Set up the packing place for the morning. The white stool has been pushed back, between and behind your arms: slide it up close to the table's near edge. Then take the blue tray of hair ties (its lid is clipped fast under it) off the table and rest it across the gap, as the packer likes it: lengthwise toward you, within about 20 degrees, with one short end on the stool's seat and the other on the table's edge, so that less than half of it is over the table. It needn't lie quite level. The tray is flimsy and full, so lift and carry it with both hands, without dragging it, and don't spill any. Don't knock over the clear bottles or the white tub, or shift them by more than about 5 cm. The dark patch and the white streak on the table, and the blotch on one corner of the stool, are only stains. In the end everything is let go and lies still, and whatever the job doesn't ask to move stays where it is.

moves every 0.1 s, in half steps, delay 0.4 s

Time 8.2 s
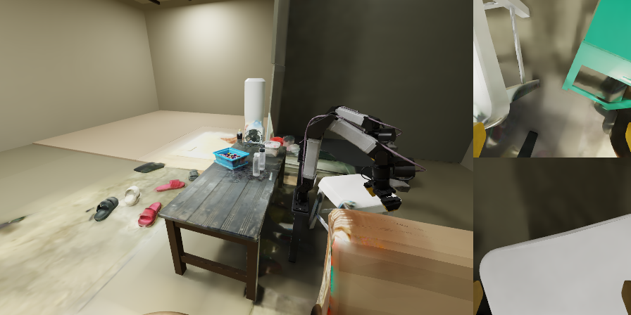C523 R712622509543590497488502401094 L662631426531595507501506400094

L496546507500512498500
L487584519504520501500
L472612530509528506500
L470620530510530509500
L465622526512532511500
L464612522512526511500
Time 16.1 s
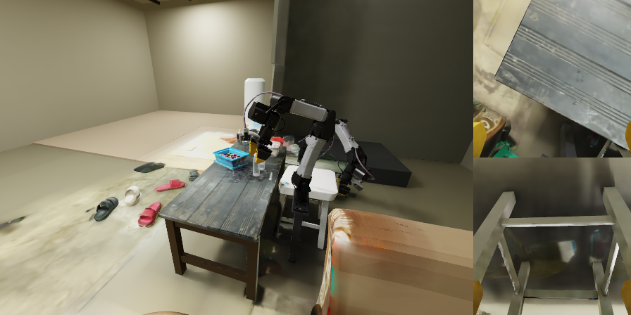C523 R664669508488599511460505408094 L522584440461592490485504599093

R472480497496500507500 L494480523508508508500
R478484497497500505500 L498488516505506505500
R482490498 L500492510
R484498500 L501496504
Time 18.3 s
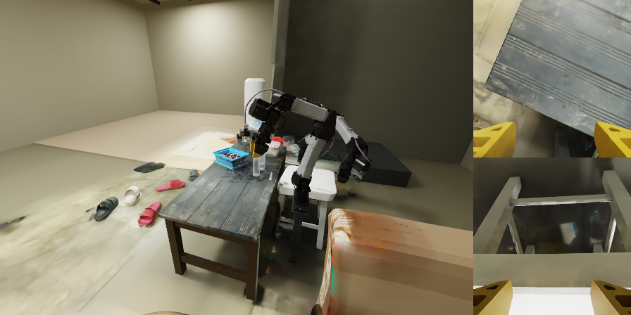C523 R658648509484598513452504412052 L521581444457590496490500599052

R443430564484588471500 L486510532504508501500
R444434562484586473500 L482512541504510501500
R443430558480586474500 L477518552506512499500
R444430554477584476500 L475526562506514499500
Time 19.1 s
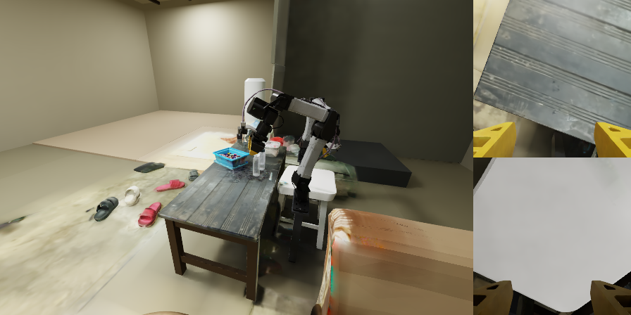C523 R626614525494599492403492478052 L517581453453588502499498600052

R421466553478580480500 L459546599512522493500
R420472550478578480500 L461546602513522491500
R418480550476578482500 L462546604515524491500
R414486547473576483500 L462546604515524491500
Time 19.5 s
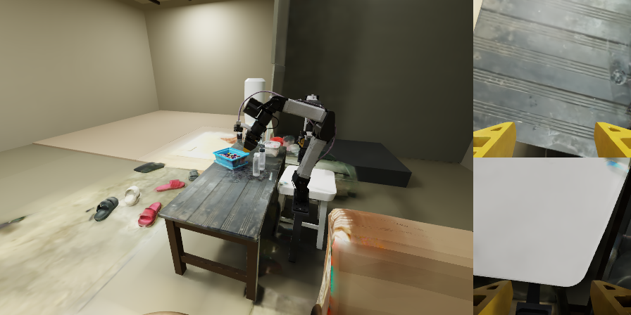C523 R607604538489598484403494524052 L511583467450586511512494599052

R411494544471576485500 L464544604515524491500
R407498537470574487500 L464542606513526491500
R405504536470574489500 L462536606512526493500
R400508531467574490500 L459526607514526495500
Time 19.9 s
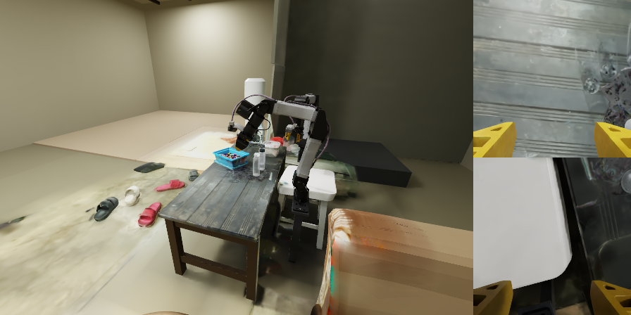C523 R588600553482597482424498565052 L503587483452585522526489596052

R392514529467574490500 L459520609515526498500
R390516529467574492500 L458520611517526498500
R384510527468576496500 L461524610516528496500
R378500528467576502500 L461524610514528495500
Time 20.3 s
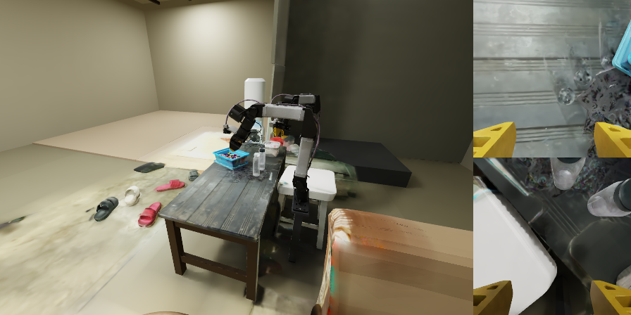C523 R567599568470594483464505593052 L496594501459585534539483590052

R372494528467578508500 L461524610514530495500
R368496534470580511500 L462524612516530496500
R366498535472582512500 L462524612516532496500
R365500539474584514500 L464526613514532495500
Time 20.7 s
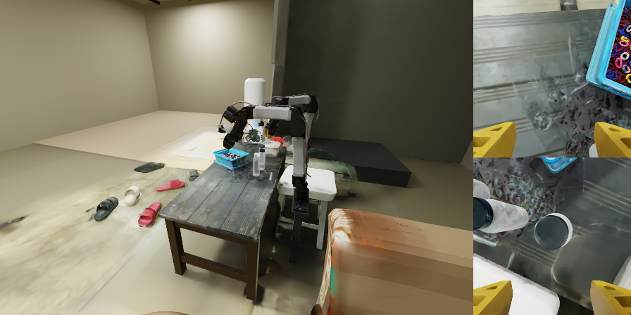C523 R551603579464593488500513599052 L490597515464583543549478584052

R369500540478580515500 L468526607514530495500
R374500537480578516500 L473530601512530495500
R391500525482564516500 L482528582510526494500
R410500513484554515500 L487526569508522494500
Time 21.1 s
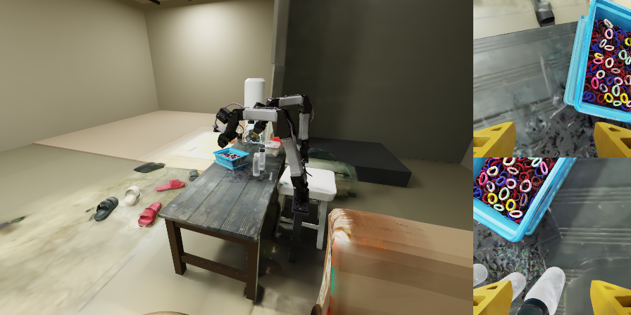C523 R531603590455589499539521589052 L482599532471580553559472576052

R439500495485534513500 L497520545505516495500
R459498482487520509500 L501516529503512497500
R474500473488508507500 L506516518503510497500
R474502471488504505500 L504516516503508497500
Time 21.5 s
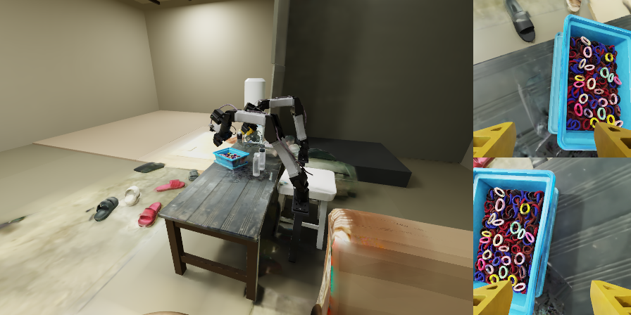C523 R516604600451586513566527570052 L477602544478578559566467568052

R477504468489500503500 L505520514501506496500
R475504467489500503500 L503520513501506496500
R481506469489498503500 L503520513499506496500
R489506477491498502500 L502516511
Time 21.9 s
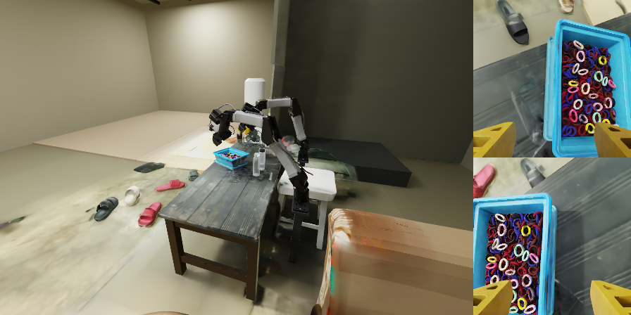C523 R514603601451585517571528564052 L477601546479577561568467565052

R495502478494496501500 L501506504
R498500483 L502496500
R499500487 L500492498
R501500496 L500494498
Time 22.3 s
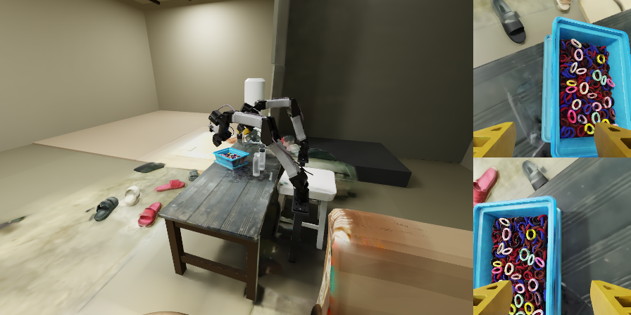C523 R511604601450585516572532562052 L477604548482577561569465564052

R500500498 L500496498
hold
hold
hold
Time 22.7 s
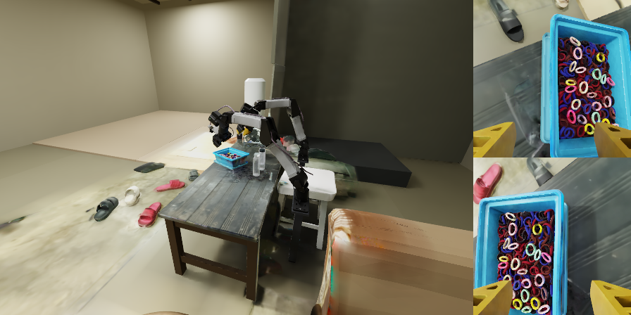C523 R511604598449585513571533562052 L477604548483577561569465563052

hold
R494522499499500498500 L502518507
R487542495 L504538516499500498500
R478574490495500495500 L512570528495502495500
R481604487494498490500 L516588535494502492500
R485624486494498484500 L518602537492502492500
R489626487492498484500 L515612532488500489500
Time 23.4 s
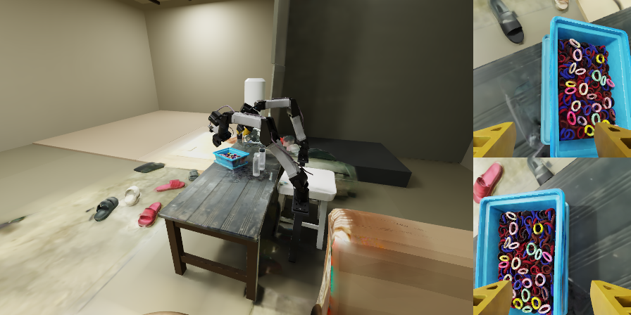C523 R509605598448584513571534562052 L477606549483577562570465563052

R490612491493498486500 L508616525486498488500
R493600494493498488500 L503614521486496488500
R496586501495498488500 L500600516488494491500
R499580504495500488500 L501590513490494491500
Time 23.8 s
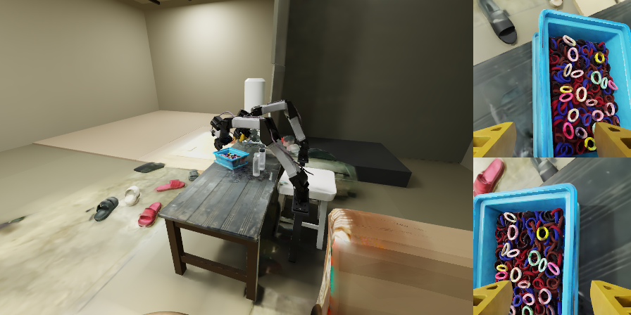C523 R503621595450586509571535562052 L480618557486577562572465559052

R501572504496500491500 L502578511491496494500
R501564504496500491500 L502574507491496494500
R509550506498500491500 L502560500491496494500
R510536509498500493500 L501548496491494494500
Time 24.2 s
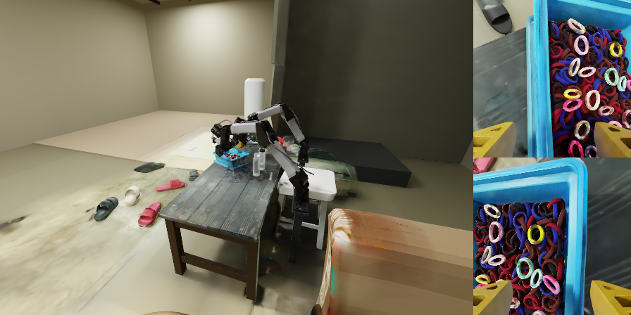C523 R500631593452587506570535562052 L480628561489579560572465560052

R510522511 L501536494493494496500
R512522511 L499530494493494496500
R513522514501502494500 L499528494495496497500
R513522514501502494500 L499528494495496497500
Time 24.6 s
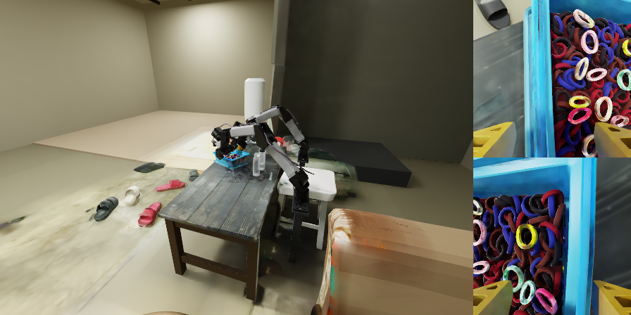C523 R499636592453588504570534562052 L480634563490580559572465560052

R511518513 L501526494495496497500
R508510510 L501520494
R503504505 L501514496
L500506498
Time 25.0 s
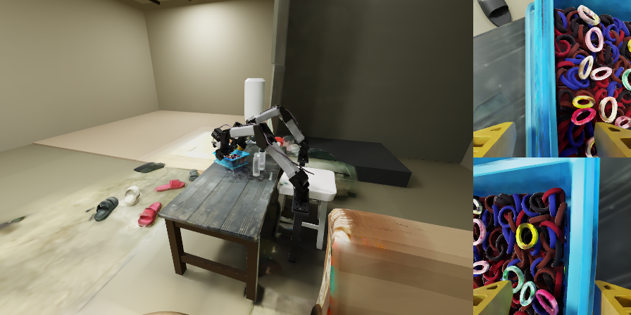C523 R499638592454589504571534562052 L480635563490581558571465561052

hold
hold
hold
hold
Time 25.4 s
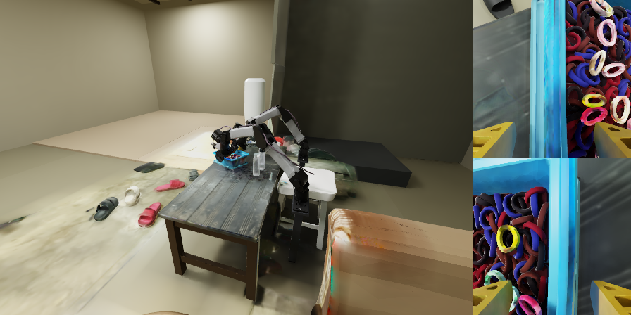C523 R500639594455589504572533561052 L480638562490582556569465563052

R500498500500500500492 L500498500500500500492
R500498500500500500492 L500498500500500500492
R500498500500500500484 L500498500500500500484
R500498500500500500484 L500498502500500500484
R500498500500500500484 L500498500500500500484
R500498500500500500484 L500498500500500500484
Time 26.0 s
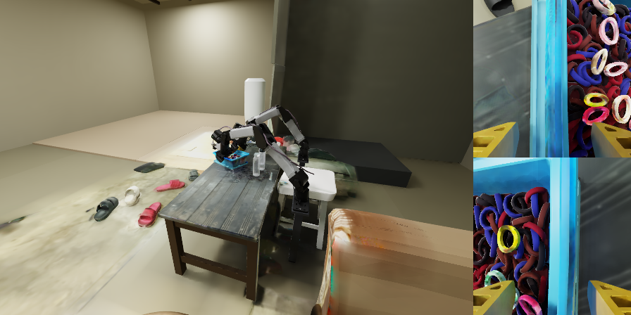C523 R500639594455589504572533561044 L480638562490582556569465563044

R500498500500500500485 L500498502500500500484
R500498500500500500488 L500498502500500500488
R500498500500500500491 L500498500501500502490
R500498500500500500495 L498498500501502502491
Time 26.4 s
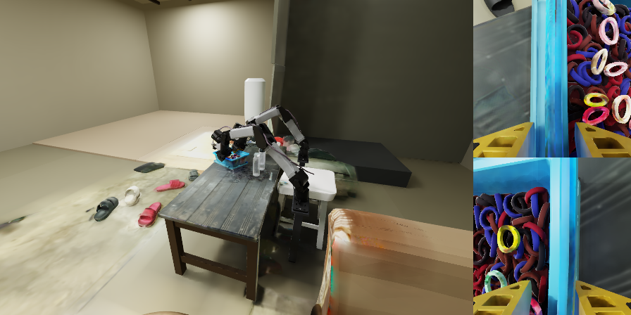C523 R500639594455589504572533561019 L480638562490582556569465563019

R500498500500500500495 L500500500500502502495
R500498500500500500495 L500500500500502502495
R501486502 L497488497500502502495
R505474503 L493476494
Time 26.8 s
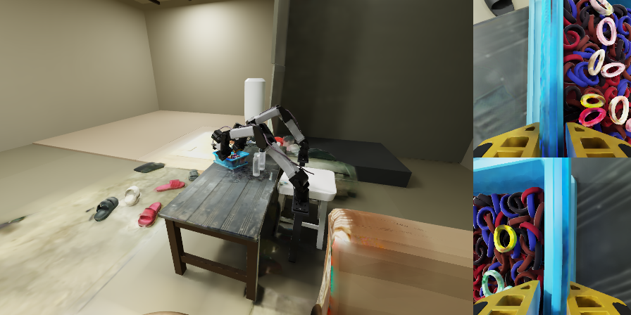C523 R500639594455589504572533561014 L480638562490582556568465564013

R503454505 L493456496
R501432504 L493434496
R496422507502500507490 L487424501504502507490
R489416512506500510490 L481418503507502512490
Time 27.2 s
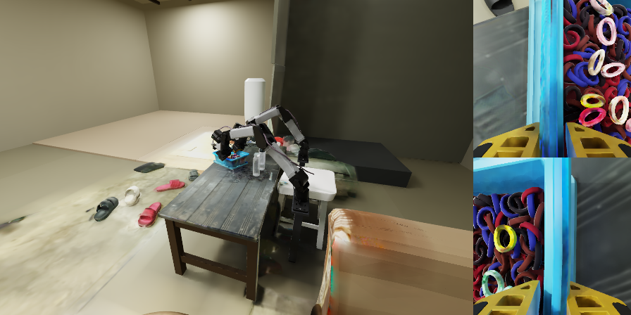C523 R500639594456589504572533561014 L480638562491582556568465564013

R489426512505500512490 L479428503507502514490
R487436511507498512490 L481438503507502514490
R491450512506498510490 L481450503507502512490
R491452510506498510490 L483454504507502512490
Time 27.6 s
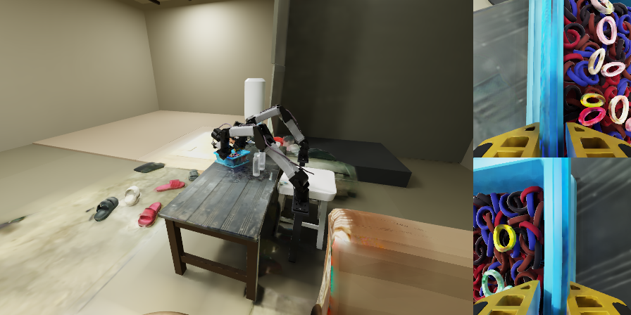C523 R502635593460591502574531560014 L482634561495584553567463565013

R491454510506498510490 L483456504507502512490
R493454511506498510490 L483456502507502512490
R494458509506498510490 L485460502508502510490
R496466507504498507490 L491470502506502508490
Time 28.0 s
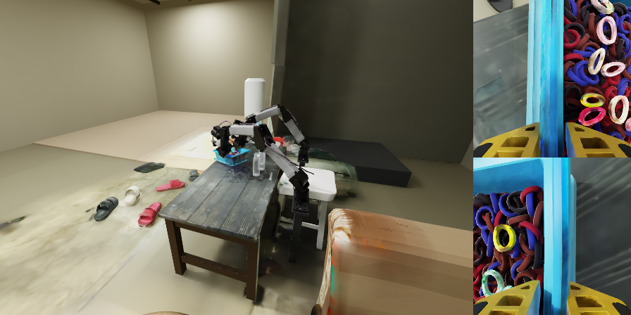C523 R502633593459591502573532560014 L482632561494584553567464565013

R497476503 L494478501503502505490
R498482501 L497484497
R498486500 L495486497
R500496498 L497496495
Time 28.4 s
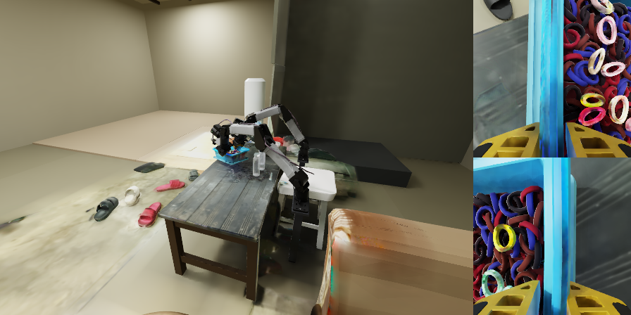C523 R501630594457590504573532560014 L481629563492583555569464563013

L499498496
L497498495
L497498495
L499498496
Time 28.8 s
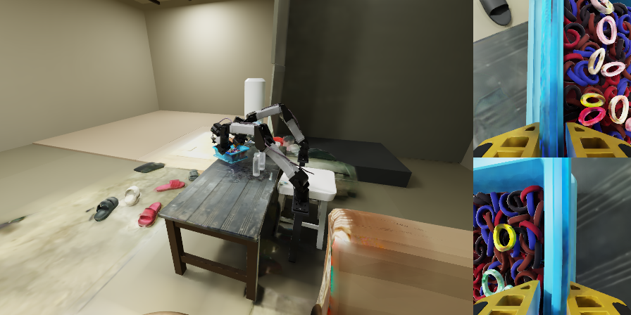C523 R501628595455589505572533561014 L480627563491582557569464562013

L499500496
L499502496
L499502496
L499500496
L499500496
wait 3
R502484500500498500504 L505482495500498502504
R504466499500496500500 L510464494500494502500
R506434499500490500500 L519434490500490502500
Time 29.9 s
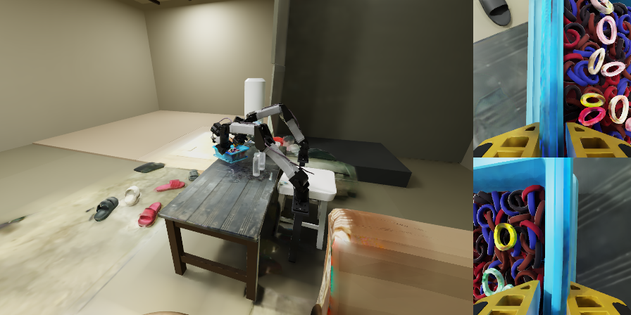C523 R501628594455589504572533562014 L480626563492582557569464562013

R504406499501486502500 L526408488501484502500
R502388500501484506500 L526388488501480504500
R500380502501482506500 L528380488501478506500
R508386500501482506500 L536386486501478506500
R511398497501482506500 L541396485501476506500
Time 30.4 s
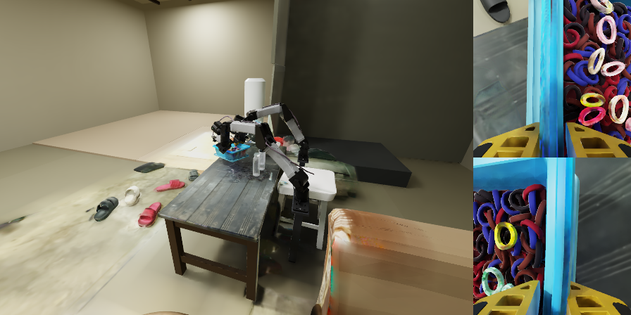C523 R503621593458591501570532565014 L483621561492582556567463564013

R524426487499482504500 L552424474497476503500
R536444480500482502500 L565442471496476501500
R554464474500484500500 L581464464496478499500
R570468474502488499500 L593470465498480500500
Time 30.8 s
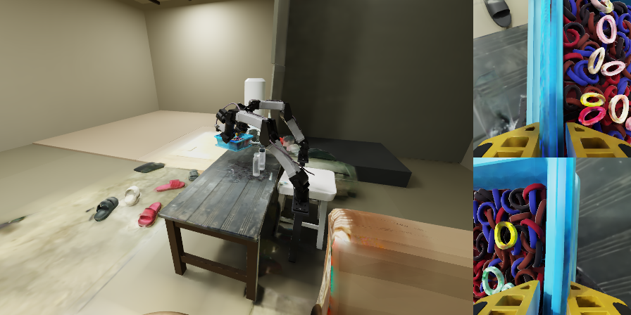C523 R506601593455589498562533571014 L489600559485581557562463569013

R585482471502490499500 L604484462499482498500
R586496468502490499500 L607498460497482497500
R591508465501492496500 L609510459497484497500
R591514465503492495500 L609516459497484495500
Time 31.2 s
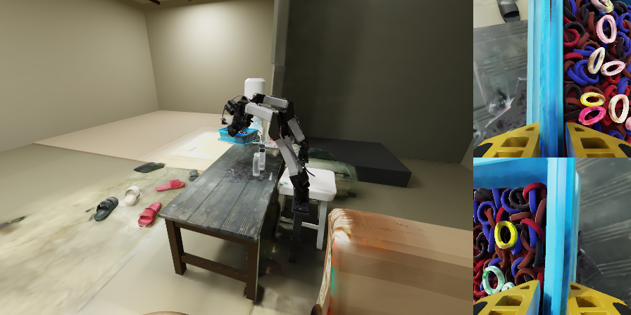C523 R514592589455589492554534577014 L501591553478581554556465575013

R593516463503492497500 L611518457497484497500
R593514465503494497500 L611518457497484497500
R597514466505494497500 L614518454497484497500
R597514466505494497500 L615518452497482497500
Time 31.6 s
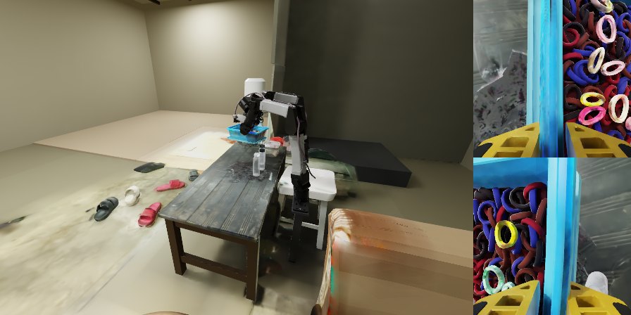C523 R532589581454588488548536580014 L521588545473581552551465579013

R597516464507494498500 L615520450496480499500
R598518462507494496500 L615520450496480499500
R598522460506494493500 L616522448495480497500
R600524463506496493500 L618526448495480497500
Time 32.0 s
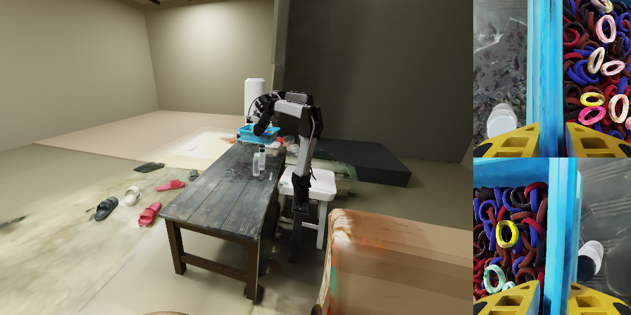C523 R547588575454587485543537583014 L538587539470580552547465581013

R599526465508496492500 L617528452495480495500
R597526464508496492500 L615528452495480497500
R591534465510498494500 L608538454497480497500
R589546466510498494500 L603546457498480500500
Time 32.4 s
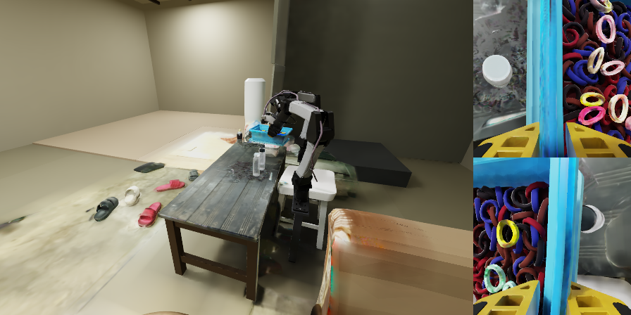C523 R564587568453586481536538585014 L558586531466580550542466584013

R573570471510498494500 L590572462496482499500
R561588476510500494500 L576590467496482499500
R537608484511502497500 L549610475496484501500
R520620493511504497500 L529620480498486501500
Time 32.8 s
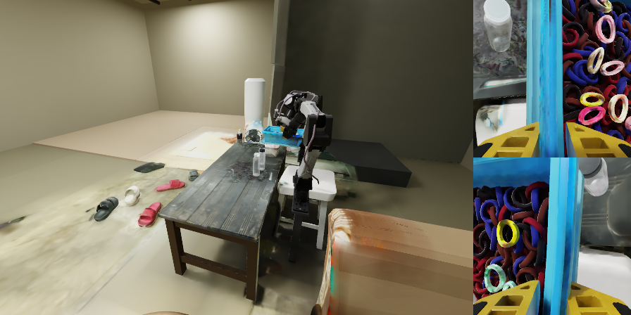C523 R581589561454586479531538587014 L577587524463579548538466586013

R503624503511506497500 L509628488495490503500
R497626505511508497500 L498628489495492503500
R492620508511508497500 L492622490495492503500
R489616510511508497500 L490618489495494503500
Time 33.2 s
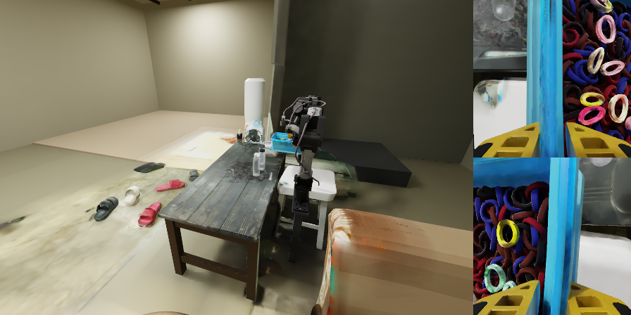C523 R589602558455586477527538589014 L586601520461580546534466588013

R491606510509506496500 L492606492495494503500
R494600509509506496500 L492600490493494502500
R496592509510506494500 L495590488493496502500
R498588510512506493500 L495586488491496504500
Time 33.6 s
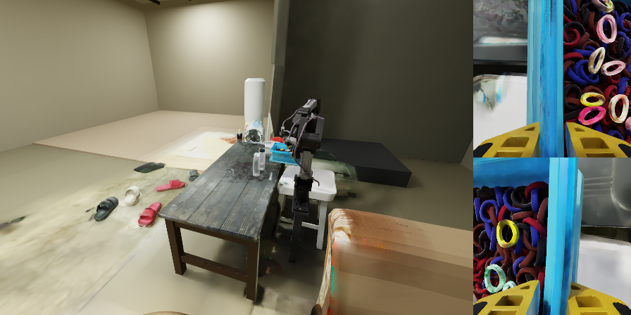C523 R588620558454586478527537589014 L586619520460579546533465588013

R500578510510506492500 L495578486491496502500
R500572510510506492500 L497572487491496502500
R502564509510506492500 L498564485491496502500
R504560509510506492500 L500558484491496502500
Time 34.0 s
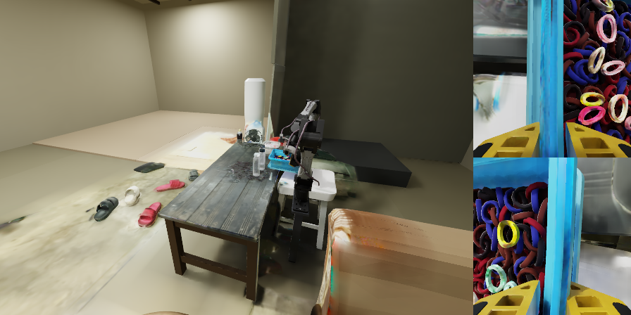C523 R587631558453585477526538589014 L584630521459578547533464588013

R504548509508508492500 L500548484491496502500
R504540509508508492500 L500538484491496502500
R504534507508506492500 L500532484492496500500
R506534508508506492500 L500532484492496500500
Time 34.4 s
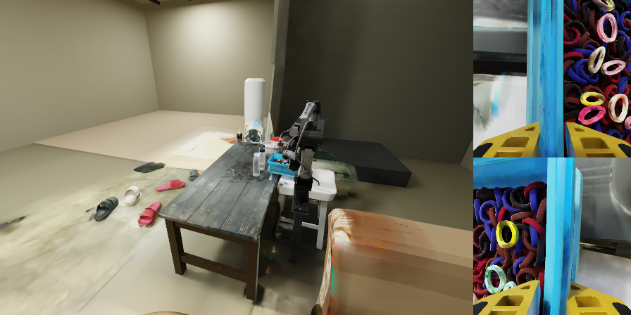C523 R586637558452585478526537589014 L584636521459578547533465588013

R506532508508506492500 L500532484492496500500
R506532508508506492500 L500532484492496500500
R506528508506506493500 L500526484494496501500
R506522508506506493500 L499522485494498501500
R508518510505506495500 L499516487
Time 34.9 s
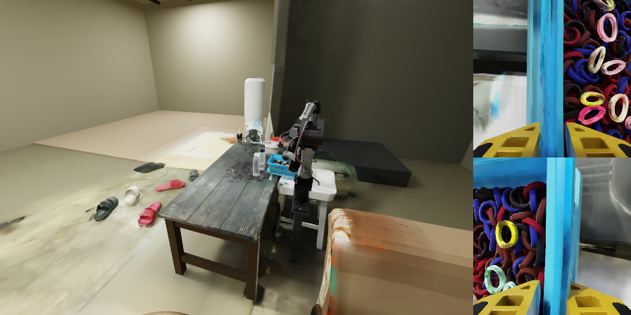C523 R586638558453586479526537589014 L584638521458578546533465588013

R508514510503506495500 L499512487
R506510510503504497500 L498510489
R504510507 L498510491
R504508507 L498508491
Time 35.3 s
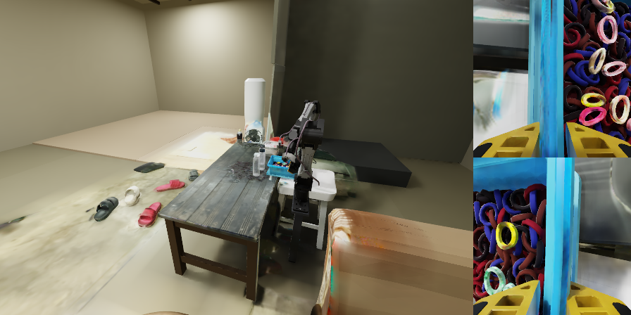C523 R586640558454586480528535589014 L584640521458579545531465589014

R504508507 L498508491
R504508507 L498508491
R502508507502502499539 L498508491496500501538
R502508507502502499539 L498508491496500501538
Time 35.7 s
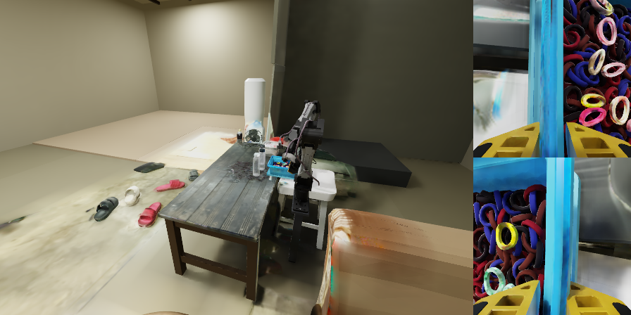C523 R586640558454586480528535589014 L584640521458579545531465589014

R498498500500502500521 L502500500500498498521
R495488488 L507488512507498496500
R495488488495498503500 L507488512507498496500
R495488488 L507488512507498496500
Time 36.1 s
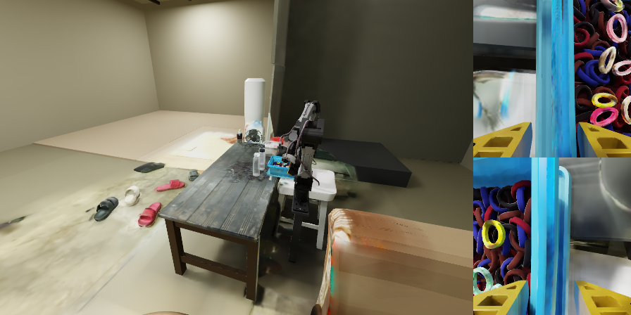C523 R587643561456588485530531590051 L582642517456580541533472590050

R495488488 L505488512507498496500
R496472493 L504472507507498496500
R499456498 L501458502505498495500
R499422506495500505500 L499424494506500493500
R496388507491500510500 L497402489506500493500
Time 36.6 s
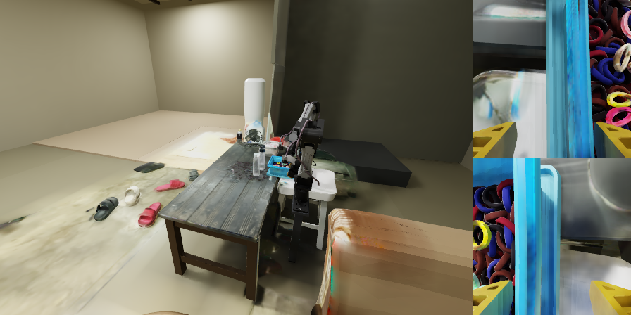C523 R587643561456588485530531590051 L583642517456580541532471590050

R495362513490502514500 L494376484508500492500
R491348518490502516500 L492366482506502491500
R489356518492502517500 L492374484506502491500
R489368518494502517500 L493388486506502491500
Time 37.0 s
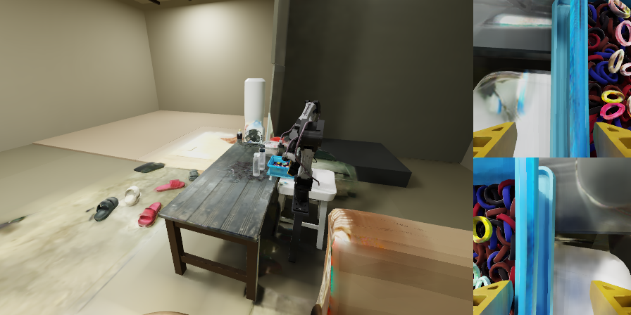C523 R590636564458590487531527591051 L582633515457581540532472590050

R487414511495502513500 L496432491503502495500
R486448507495502511500 L499466498
R488474505498502508500 L498490500
R490478506498502508500 L496494499
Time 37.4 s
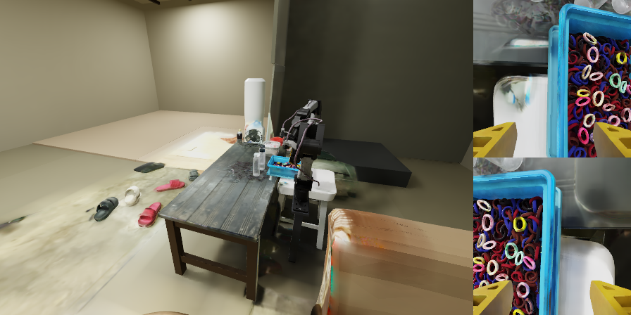C523 R591615567455588486530530591051 L581613511460582542531469590050

R489476503498502508500 L496494499
R488476505498502508500 L498494500
R489480503498502508500 L498494501
R493488502 L498496501
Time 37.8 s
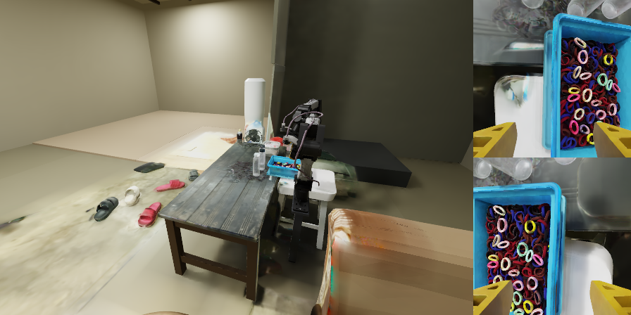C523 R591612567454587485529531590051 L581609510462582543531468589050

R498494501
hold
hold
hold
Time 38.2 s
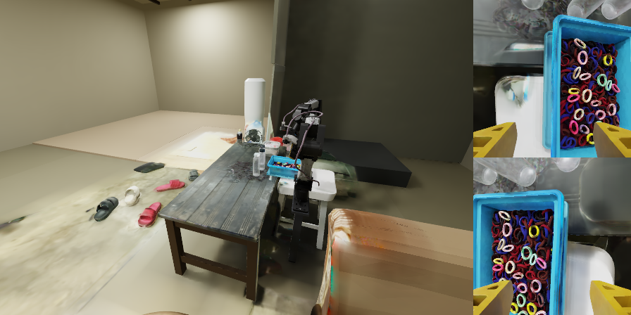C523 R590610568451586485529533590051 L581609510462582543531468589050

hold
hold
hold
hold
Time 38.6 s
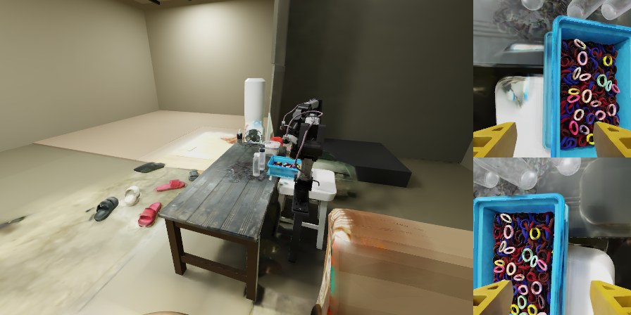C523 R589609568450585485529533590051 L581609510462582543532468589050

hold
hold
hold
hold
